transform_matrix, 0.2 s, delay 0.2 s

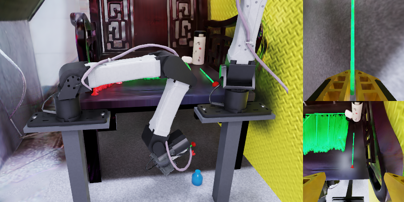R 274 -278 657, 50 -1 -87, -3 -100 -1, 94. L 183 -65 38, 67 -18 -72, -68 -55 -49, 4. Camera -581 75 638, 92 -10 -39, -11 -99 0
right matrix: 0.866 -0.028 0.500 0.274 -0.027 -1.000 -0.008 -0.278 0.500 -0.006 -0.866 0.657; gripper: 0.094
left matrix: 0.310 -0.677 0.668 0.183 -0.813 -0.553 -0.183 -0.065 0.493 -0.486 -0.721 0.038; gripper: 0.004

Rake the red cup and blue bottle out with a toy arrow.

right matrix: 0.865 -0.027 0.501 0.274 -0.027 -1.000 -0.008 -0.278 0.501 -0.006 -0.865 0.657
left matrix: 0.310 -0.701 0.642 0.185 -0.847 -0.511 -0.148 -0.058 0.432 -0.498 -0.752 0.022; gripper: 0.000
